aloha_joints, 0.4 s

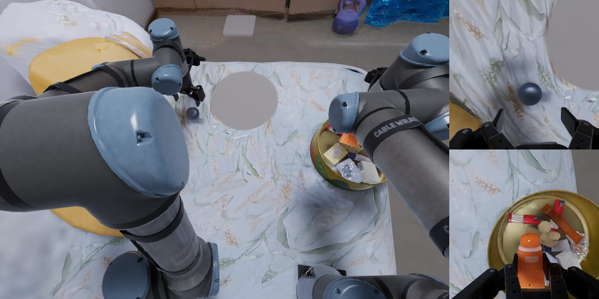R joints -82 -89 -116 -63 90 25, 471 -320 181, 3 0 -100, -30 -95 -1, 40. L joints -77 -110 -104 -56 90 25, 588 244 116, 1 0 -100, -23 -97 0, 88. Camera 86 5 809, 41 10 -91, 11 -99 -6
[-1.351, -1.926, -1.816, -0.971, 1.569, 0.444, 1.00, -1.433, -1.559, -2.025, -1.105, 1.567, 0.437, 0.45]

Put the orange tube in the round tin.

[-1.352, -1.937, -1.821, -0.958, 1.570, 0.444, 1.00, -1.645, -1.592, -2.000, -1.102, 1.567, 0.146, 0.01]
